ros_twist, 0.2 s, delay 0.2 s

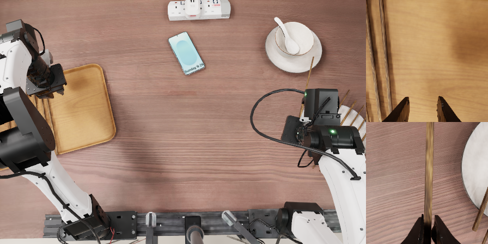R 233 -275 108, 34 -12 -93, -31 -95 1, 5. L 369 392 58, -5 2 -100, 35 -93 -4, 26. Camera 16 18 889, 30 1 -95, -1 -100 -1

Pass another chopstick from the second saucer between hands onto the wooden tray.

right_twist: {linear: {x: 0.025, y: 0.104, z: 0.000}, angular: {x: -0.04, y: 0.04, z: 0.70}}
right_gripper: {position: 0.000}
left_twist: {linear: {x: 0.003, y: -0.134, z: 0.018}, angular: {x: -0.03, y: 0.03, z: 0.32}}
left_gripper: {position: 0.040}
